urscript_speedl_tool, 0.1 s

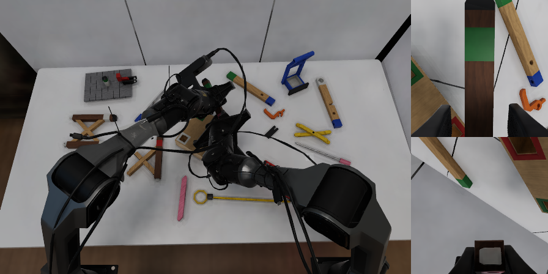R 28 729 401, 4 56 83, -82 50 -29, 18. L 10 725 447, 33 81 49, 81 -51 29, 39. Camera 861, -2 90 43, 100 2 0

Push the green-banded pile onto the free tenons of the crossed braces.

speedl(in_tool([0.000, 0.000, 0.000, 0.00, 0.00, 0.00]), a=5) # right
rq_move(255) # right
speedl(in_tool([0.000, 0.000, 0.000, 0.00, 0.00, 0.00]), a=5) # left
rq_move(154) # left
